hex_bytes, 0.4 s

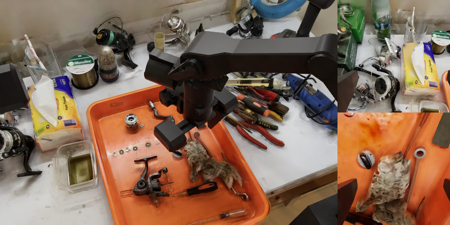R 61 600 374, 2 100 -1, 78 -1 62, 86. L -309 376 307, -27 64 72, 93 -2 36, 86. Camera 663, 0 81 59, 100 0 0

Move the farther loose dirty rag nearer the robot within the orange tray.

8007FE8047FF8057F9258800800800800800800000
